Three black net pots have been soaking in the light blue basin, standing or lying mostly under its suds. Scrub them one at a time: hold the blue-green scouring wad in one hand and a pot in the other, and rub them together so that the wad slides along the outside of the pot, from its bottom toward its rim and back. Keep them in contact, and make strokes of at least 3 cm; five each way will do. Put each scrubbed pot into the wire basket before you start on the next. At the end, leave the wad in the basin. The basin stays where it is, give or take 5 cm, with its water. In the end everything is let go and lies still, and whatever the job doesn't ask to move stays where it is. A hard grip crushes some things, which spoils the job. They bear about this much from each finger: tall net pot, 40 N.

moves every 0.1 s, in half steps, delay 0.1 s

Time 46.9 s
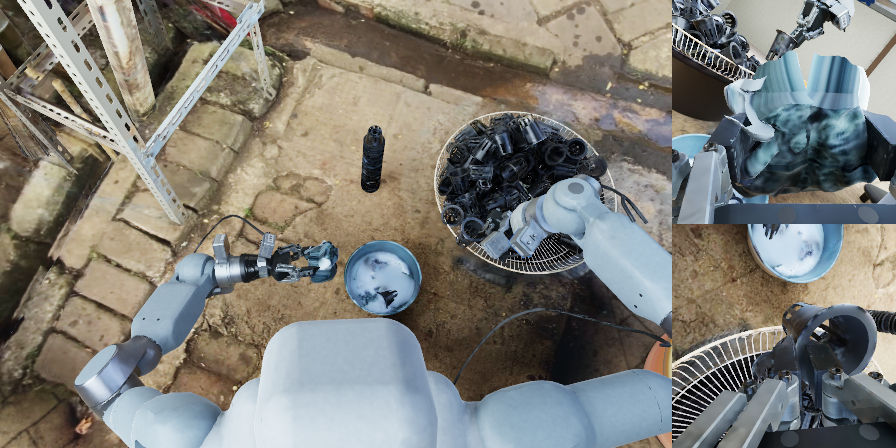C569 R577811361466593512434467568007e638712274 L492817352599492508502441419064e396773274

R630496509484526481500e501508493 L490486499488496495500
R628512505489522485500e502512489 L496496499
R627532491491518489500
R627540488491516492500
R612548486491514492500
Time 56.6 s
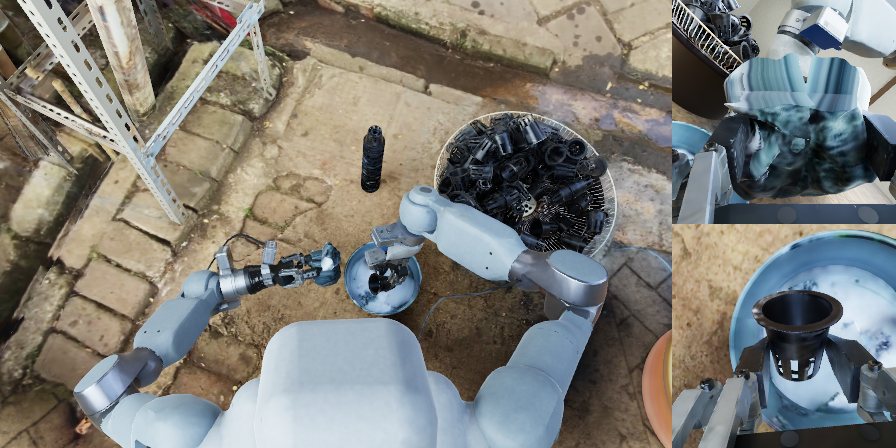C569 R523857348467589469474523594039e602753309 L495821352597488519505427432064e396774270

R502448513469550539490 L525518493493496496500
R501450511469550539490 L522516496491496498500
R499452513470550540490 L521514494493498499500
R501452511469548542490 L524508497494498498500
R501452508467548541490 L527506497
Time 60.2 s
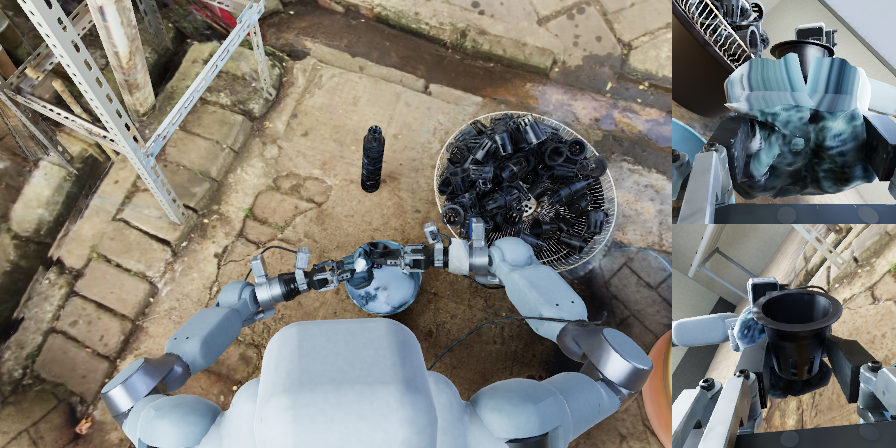C569 R517824354401513506514577562039e615763278 L513826352596488524506421439064e405780270

L504498498
L504498498
L504498498
L504498498
L504498498
L504498498
L503498500
L503498500
L503498500
L503498500
L503498500
R501508490 L507482517
R499516480 L512466535
R497518476 L512464535
R494522471 L509464532
R492510482 L505482507
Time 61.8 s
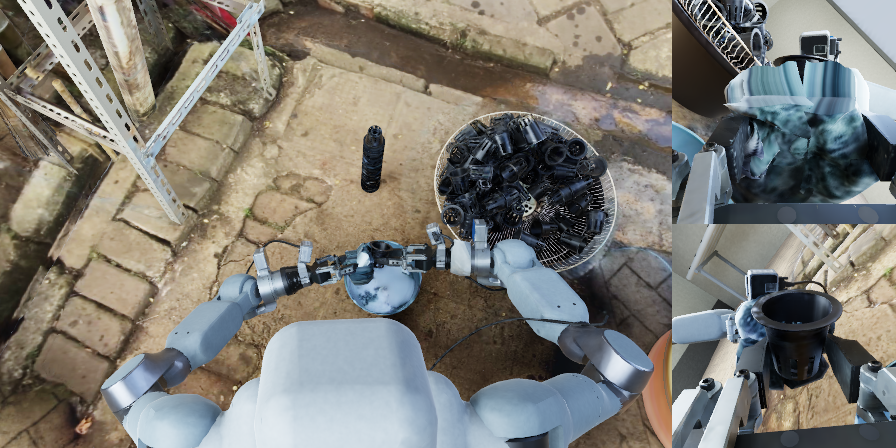C569 R519825353401513508515576563039e615763278 L514824356597491523507420440065e405780271

R492500493 L501498487
R490492502 L499514470
R491486513 L499524462
R494490513 L501516474
R495492509 L502504489
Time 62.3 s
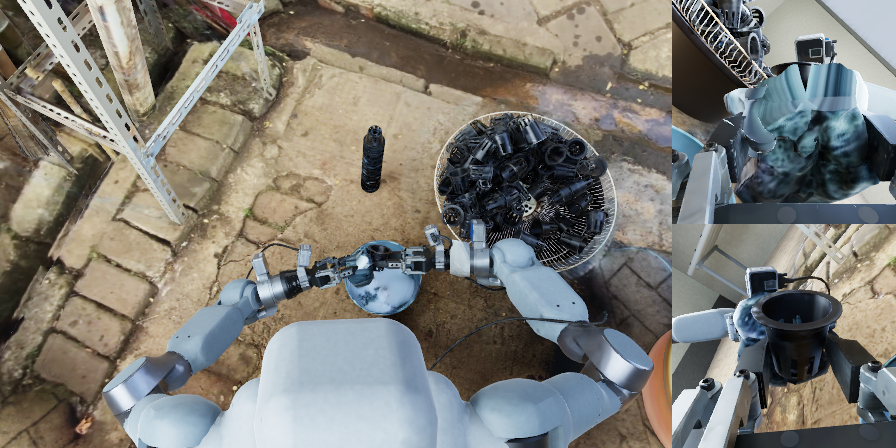C569 R518825353401514505514577562039e615763278 L514825353596488525506421439064e406781270

R496496505 L503500497
R496496502 L502502494
R496496502 L502502494
R496496502 L502502494
R496496502 L502502494
R496496502 L502502494
R496496502 L502502494
R496496502 L502502494
R496496502 L502502494
R496496502 L502502494
R496496502 L502502494
R496496502 L502502494
R496496502 L502502494
R495504493 L504486511
R496514483 L504472530
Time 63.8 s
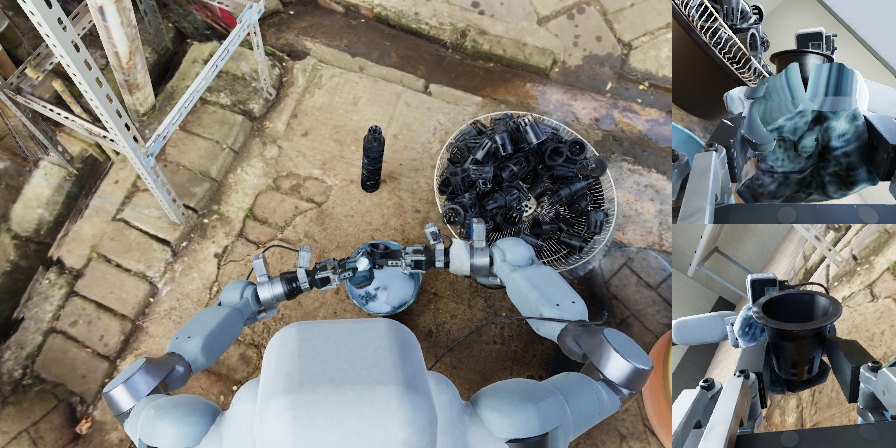C569 R518825353401514506515577562039e615763278 L514826353596489524506420440064e406781270

R496514480 L504468530
R493516475 L502468525
R492508485 L503486503
R493498496 L505502485
R493490505 L502518470
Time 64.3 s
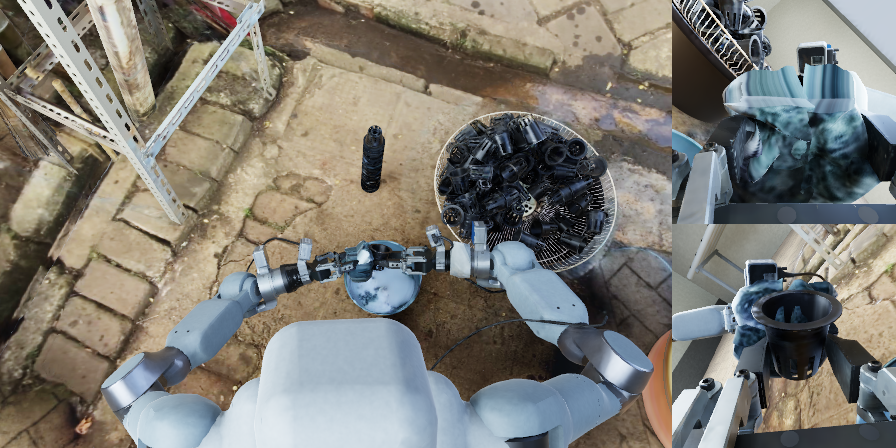C569 R518826352401514506515577562039e615763278 L514824356596489525507421439064e405780271

R493484515 L502526462
R495488512 L502516473
R495492509 L503506487
R495502496 L504486511
R495510485 L502472528
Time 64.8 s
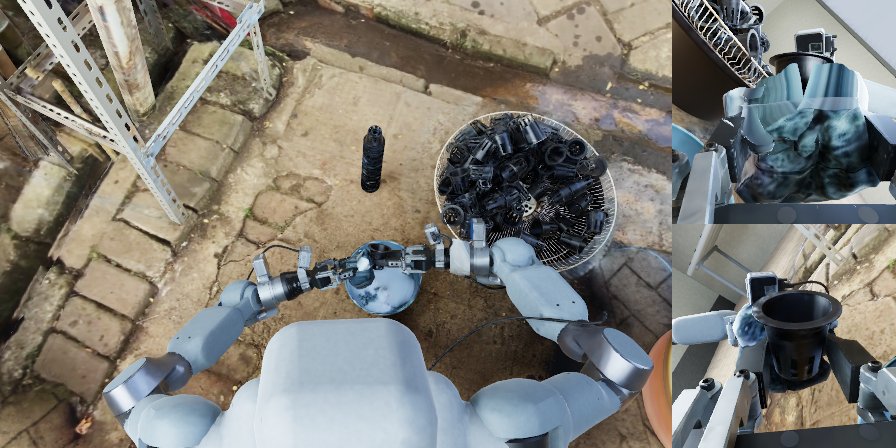C569 R518825353401514506515577562039e615763278 L514825353596489525506420440064e406781270

R496514480 L501470530
R493516475 L500470527
R493508486 L502486504
R493498499 L504506483
R492490506 L502518470
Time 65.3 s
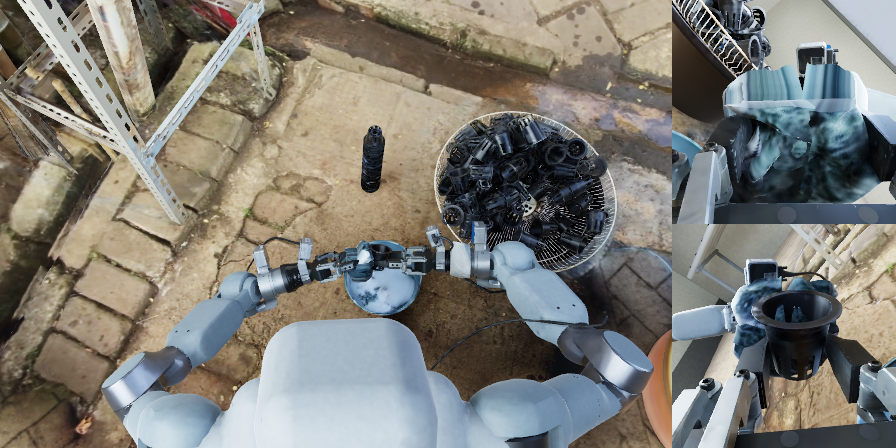C569 R518825352401513507514577563039e615763277 L514823356596489524506421439064e405780272

R493484515 L502528462
R494488513 L502516473
R496492507 L503508487
R495502496 L504486511
R495510485 L502472528e502498507
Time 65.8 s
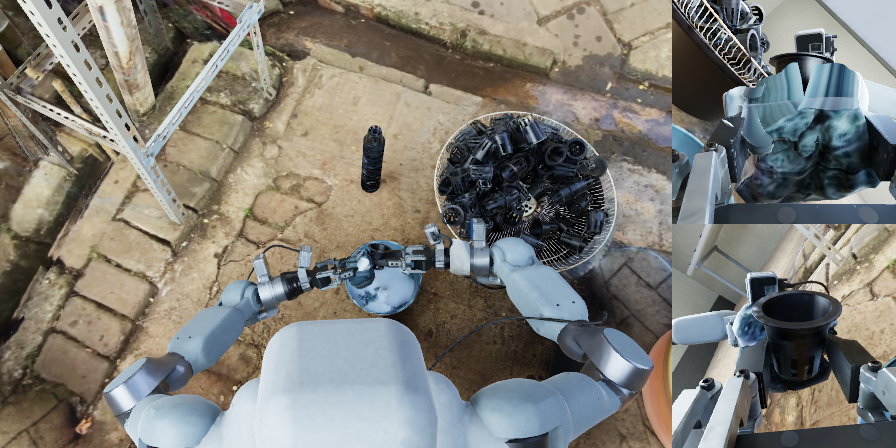C569 R518825353401514506515577562039e615763278 L514825353596489525506420440064e406781270

R494514482 L502468528e502500507
R493516478 L501468530
R494506489 L502488504
R493496499 L503506484
R493490508 L502518470
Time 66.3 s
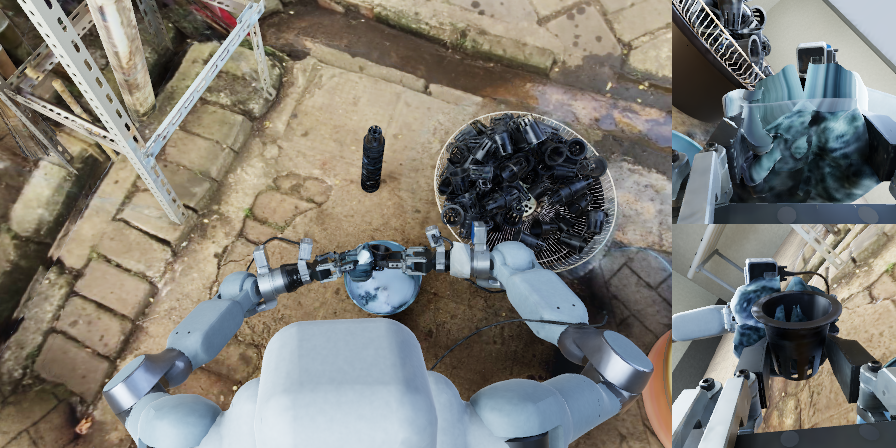C569 R518825352401513507514577562039e615763277 L514823356596489524506421439064e406781271

R494484516 L503528460
R495488512 L502518473
R496492507 L503508487
R495502496 L503490508
R496510486 L503472527
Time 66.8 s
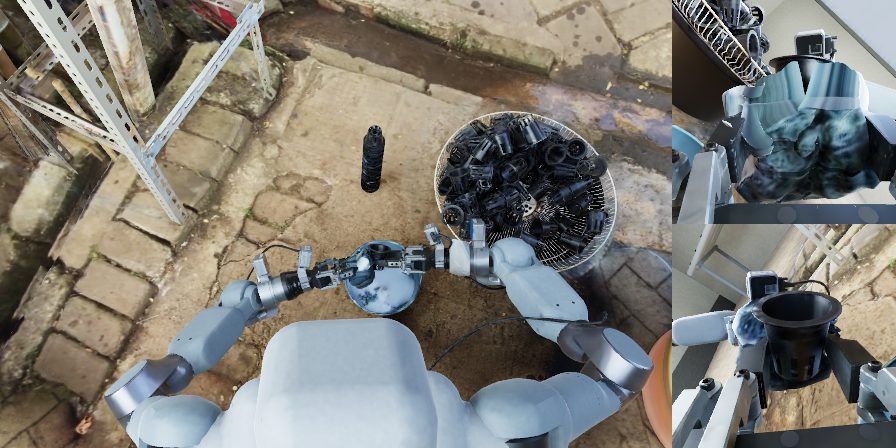C569 R518825353401514506515577562039e615763278 L514825353596489525506420440064e407781269

R496512483 L502470528
R496516478 L500470527
R493508486 L502488504
R493500496 L503506484
R493492505 L502518470
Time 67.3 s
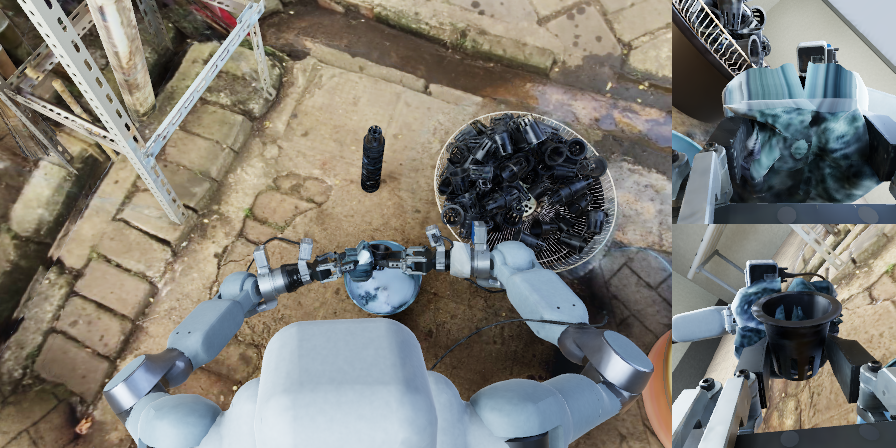C569 R518825352401513506514577562039e615763278 L514824356596489524507421439064e406781270

R493486515 L502526462
R495488512 L501516474
R495494506 L502506489
R495504493 L501486514
R496512483 L502472531e502500510
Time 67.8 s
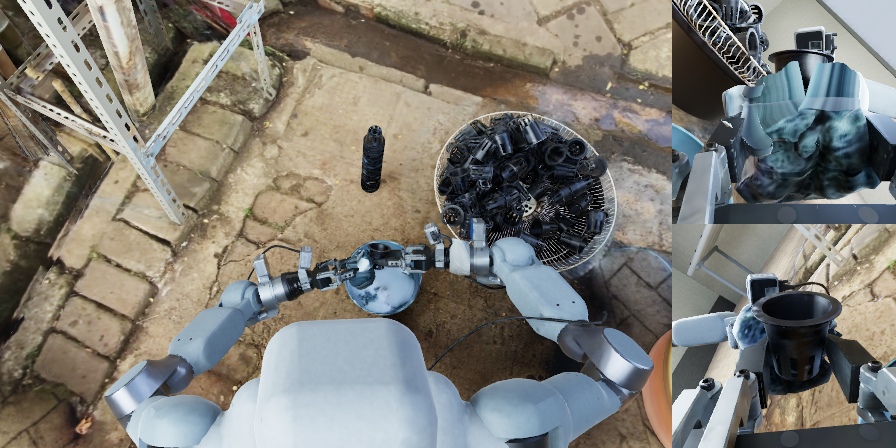C569 R518825353401514506515577562039e615763278 L514825353596489524506420440064e407782269

R496514480 L499468531e503500508
R496516478 L499466531
R495506490 L503488505
R494498500 L503508484
R495492506 L502520470
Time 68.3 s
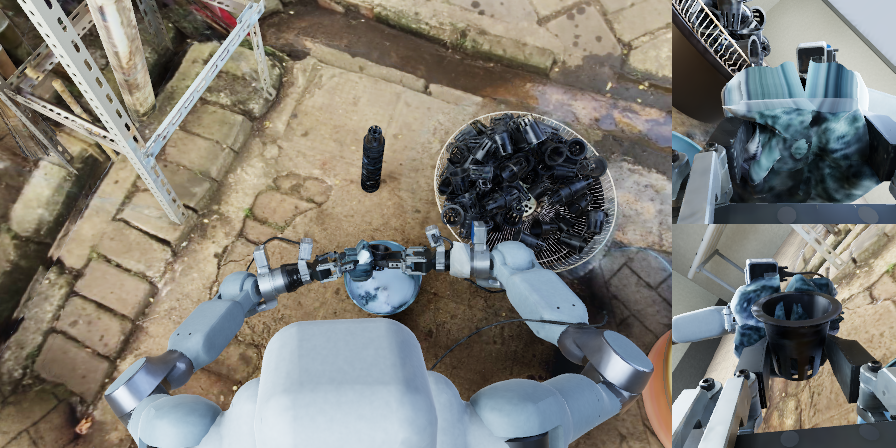C569 R518825352401513507514577563039e615763277 L514823356596489524506421439064e407781269

R495486515 L501528459
R495488512 L502518473
R495494506 L502508489
R495506493 L501486514
R496514483 L501472533
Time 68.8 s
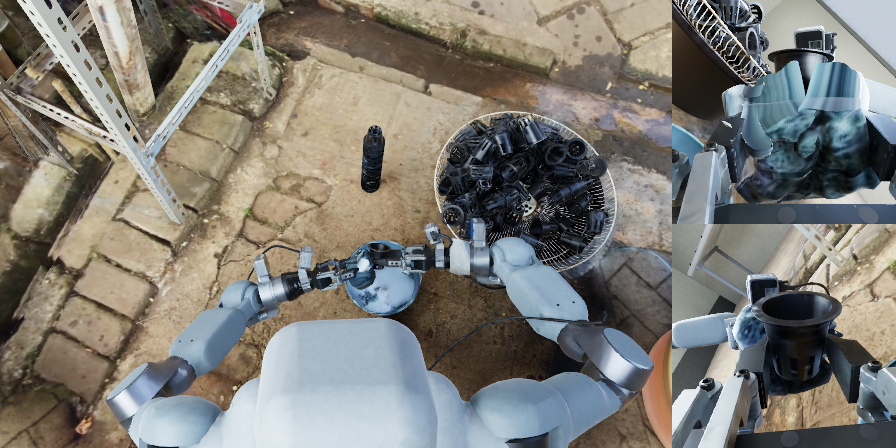C569 R518825353401514506515577562039e615763278 L514825353596489524506420440064e408782268

R496514480 L501468533
R494518476 L499468528
R493510486 L500484506
R493500496 L502504486
R493494505 L501518472
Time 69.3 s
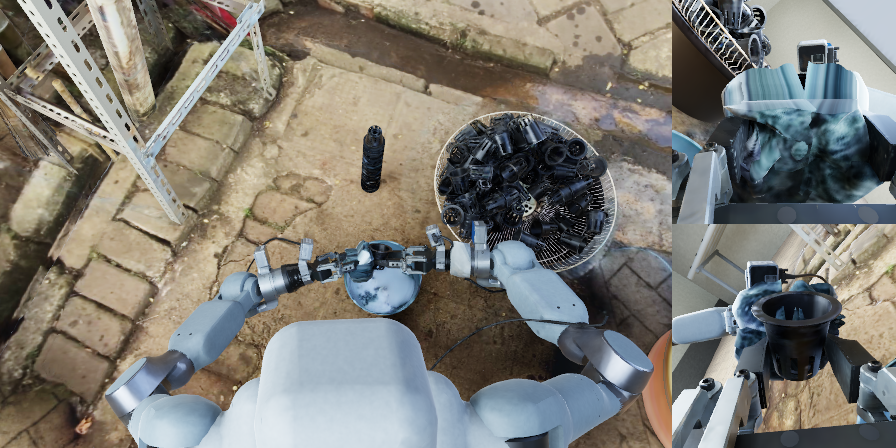C569 R518825353401513506514577562039e615763278 L514824356596489524506421439064e407782269

R494486513 L502526462
R494490510 L485516474
R495494506 L471506488
R497498503 L473502498
L482502503
